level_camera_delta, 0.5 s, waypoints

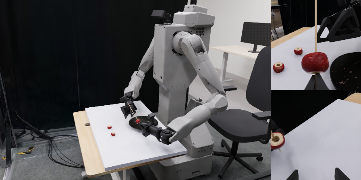R -47 678 1341, 0 23 -97, -90 42 10, 40. L 31 681 1233, -71 0 71, 71 1 71, 1. Camera 780, 0 34 94, 100 0 0

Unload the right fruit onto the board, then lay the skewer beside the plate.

R553490481483502483501 L500500500500500500499
